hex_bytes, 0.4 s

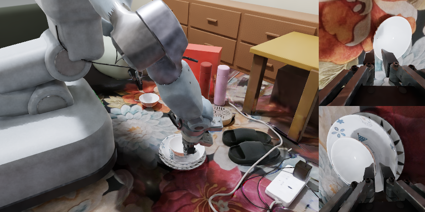R 103 686 749, -4 92 39, 6 39 -92, 11. L -102 669 1258, 28 93 -24, 70 -37 -61, 14. Camera 758, 0 53 85, 100 0 0

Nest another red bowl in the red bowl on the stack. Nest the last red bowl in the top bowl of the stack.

7F67BB7498088027FDDEC800800800800800800DCA
